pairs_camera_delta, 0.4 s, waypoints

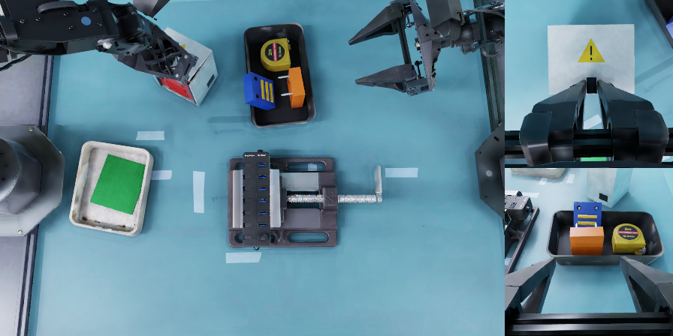R 183 -181 734, -91 19 37, -12 -97 21, 64. L -143 -180 727, 18 -6 98, 87 48 -13, 10. Camera 806, -3 -22 -98

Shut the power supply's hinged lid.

R: rotation rx=+0.1 ry=+0.0 rz=+0.0 | L: position x=-3 y=+10 z=+25 rotation rx=+14.4 ry=+8.0 rz=-0.6 grip=-10
